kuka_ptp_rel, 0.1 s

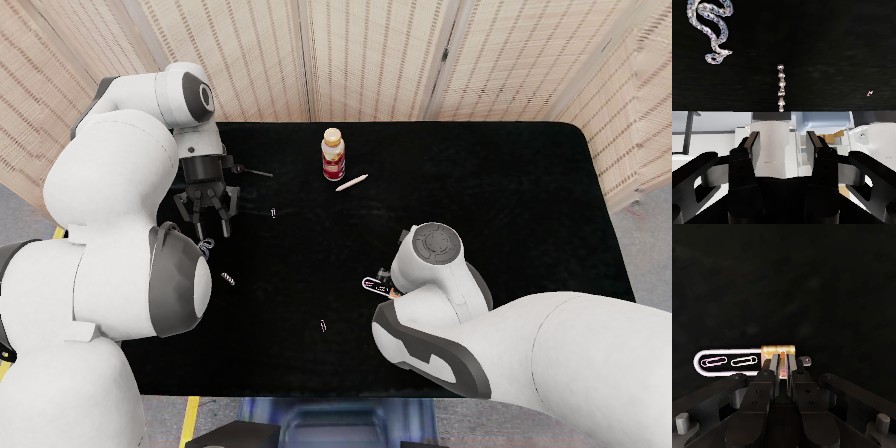R joints -5 14 21 -147 -15 160 0, 424 -105 35, 0 0 -100, -26 -97 0, 7. L joints 1 50 12 -73 -10 63 -42, 488 313 138, -83 -21 -52, 22 -97 4, 42. Camera 237 12 857, 38 5 -92, 11 -99 -2

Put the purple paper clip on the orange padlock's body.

R: PTP_REL {A1 -0.01, A2 -0.04, A3 0.02, A4 -0.03, A5 0.09, A6 -0.03, A7 -0.05}
R: GRIP(0.0)
